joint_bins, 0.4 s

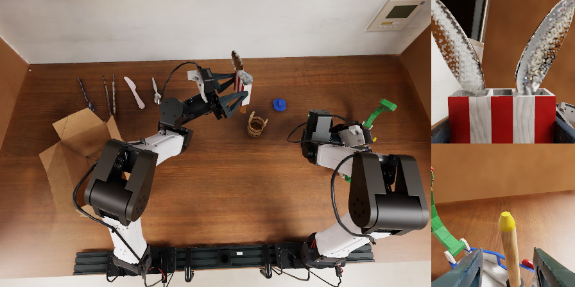R joints -4 106 44 15 78 52, 321 -439 122, 6 -99 -15, -99 -4 -9, 39. L joints -22 117 64 79 48 -29, 427 -45 286, 30 -91 28, -95 -25 19, 66. Camera 67 31 793, 36 -2 -93, -3 -100 0

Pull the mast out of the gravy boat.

120 133 123 157 122 107 108 128 128 128 128 128 128 164
